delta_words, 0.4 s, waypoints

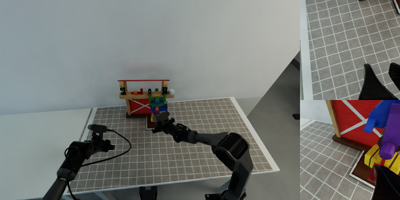R 41 771 519, -43 51 74, 85 -4 52, 0. L -229 725 354, 10 86 51, 98 -1 -18, 31. Camera 889, 0 75 67, 100 0 0

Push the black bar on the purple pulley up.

R right 1 down 14 near 4 tipaway 0 L right 0 tipaway 0 close 1
